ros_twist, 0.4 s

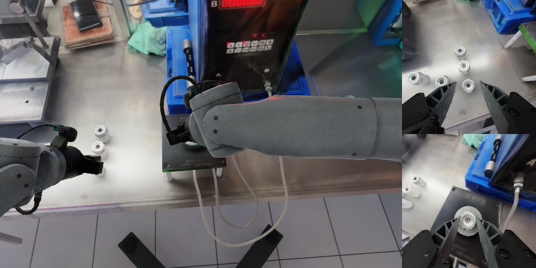R 442 8 128, 45 18 -88, 37 -93 0, 30. L 400 257 79, 47 -13 -87, -25 -97 1, 46. Camera 102 7 715, 49 -3 -87, -5 -100 0

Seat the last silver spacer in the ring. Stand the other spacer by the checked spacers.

right_twist: {linear: {x: 0.000, y: 0.000, z: 0.015}, angular: {x: 0.00, y: -0.01, z: 0.00}}
right_gripper: {position: 0.050}
left_twist: {linear: {x: 0.000, y: 0.000, z: 0.000}, angular: {x: 0.00, y: 0.00, z: 0.00}}
left_gripper: {position: 0.046}
